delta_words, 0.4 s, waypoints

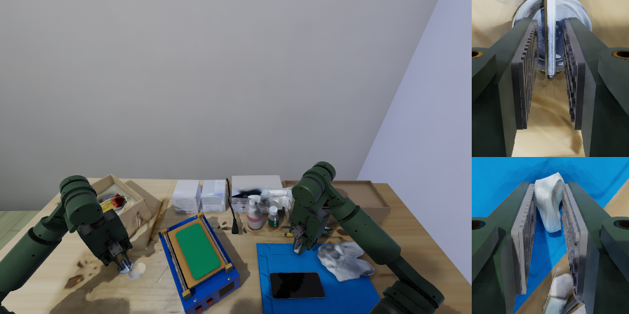R 213 673 388, 0 100 0, -57 0 82, 15. L -374 673 340, 0 100 0, -66 0 -75, 13. Base. Camera 696, 0 59 81, 100 1 0

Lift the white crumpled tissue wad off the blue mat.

R left 2 up 47 near 2 tipaway 0 close 5 L left 1 up 5 near 1 tipaway 0 open 39 B500500500
